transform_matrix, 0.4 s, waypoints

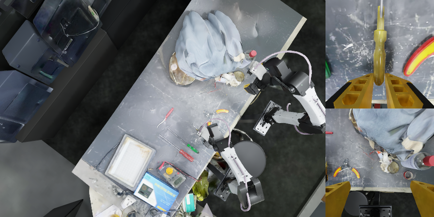R 278 -278 298, 44 1 -90, -2 -100 -2, 94. L 247 73 30, 13 3 -99, -11 -99 -5, 16. Camera 528 134 1356, 3 -5 -100, -85 -53 0
right matrix: 0.896 -0.022 0.444 0.278 -0.029 -1.000 0.008 -0.278 0.444 -0.020 -0.896 0.298; gripper: 0.094
left matrix: 0.985 -0.111 0.135 0.247 -0.116 -0.993 0.031 0.073 0.130 -0.046 -0.990 0.030; gripper: 0.016

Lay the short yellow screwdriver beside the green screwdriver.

right matrix: 0.895 -0.022 0.445 0.278 -0.029 -1.000 0.008 -0.278 0.445 -0.020 -0.895 0.298
left matrix: 0.985 -0.076 0.158 0.246 -0.083 -0.996 0.040 0.076 0.154 -0.052 -0.987 0.018; gripper: 0.000
